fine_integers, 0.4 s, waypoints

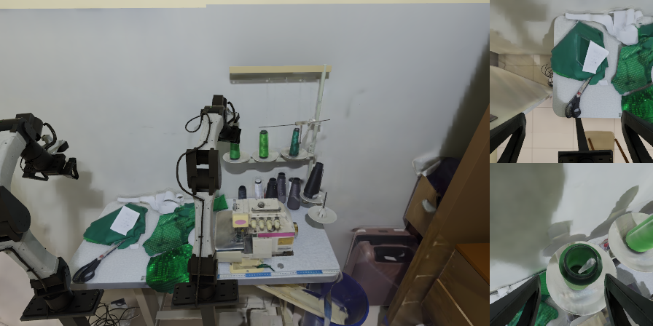R 511 -327 396, 63 -29 -72, -42 -91 0, 64. L 273 265 396, 44 -1 -90, -1 -100 1, 98. Camera -509 -311 886, 86 -6 -51, -8 -100 -1
51129,-32691,39566,27076,-5994,10873,6384,27337,26467,39589,30521,-59,7078,9820

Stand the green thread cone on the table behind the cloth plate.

52851,-33994,38812,27060,-5915,10903,6356,27336,26467,39590,30521,-59,7077,9820
